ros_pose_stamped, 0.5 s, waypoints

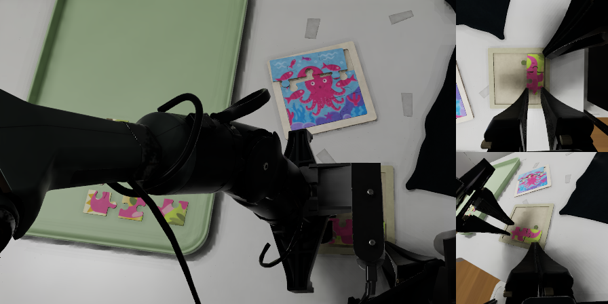R 155 -67 15, 66 46 -59, 30 -88 -36, 0. L 182 -2 26, 2 -34 -94, -100 -2 -1, 18. Camera 1 0 709, 36 15 -92, 6 -99 -14
right_pose: {position: {x: 0.1552, y: -0.0674, z: 0.0153}, orientation: {x: -0.889, y: -0.065, z: -0.389, w: 0.232}}
right_gripper: {position: 0.0000}
left_pose: {position: {x: 0.1822, y: -0.0022, z: 0.0263}, orientation: {x: 0.702, y: -0.691, z: 0.127, w: 0.118}}
left_gripper: {position: 0.0182}

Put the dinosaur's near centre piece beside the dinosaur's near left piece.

right_pose: {position: {x: 0.1541, y: -0.0692, z: 0.0125}, orientation: {x: -0.895, y: -0.067, z: -0.380, w: 0.222}}
left_pose: {position: {x: 0.1807, y: 0.0028, z: 0.0114}, orientation: {x: 0.705, y: -0.689, z: 0.125, w: 0.115}}
left_gripper: {position: 0.0188}
